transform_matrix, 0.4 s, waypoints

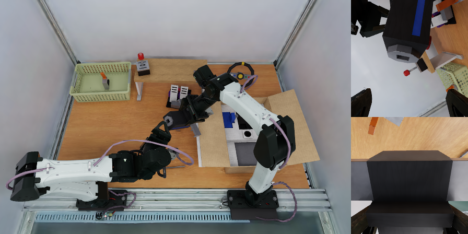R 279 -27 195, -10 59 -80, -91 -39 -17, 61. L 201 67 243, 94 -19 -27, -16 48 -86, 74. Camera -167 3 961, 50 0 -86, 0 -100 0
right matrix: 0.410 -0.906 -0.102 0.279 -0.705 -0.386 0.595 -0.027 -0.578 -0.172 -0.797 0.195; gripper: 0.061
left matrix: -0.293 -0.157 0.943 0.201 -0.858 0.478 -0.187 0.067 -0.421 -0.864 -0.274 0.243; gripper: 0.074

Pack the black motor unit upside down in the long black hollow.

right matrix: 0.758 -0.650 0.048 0.310 -0.598 -0.665 0.448 -0.133 -0.259 -0.368 -0.893 0.216; gripper: 0.045
left matrix: -0.150 -0.206 0.967 0.251 -0.988 0.054 -0.142 0.129 -0.023 -0.977 -0.212 0.220; gripper: 0.075
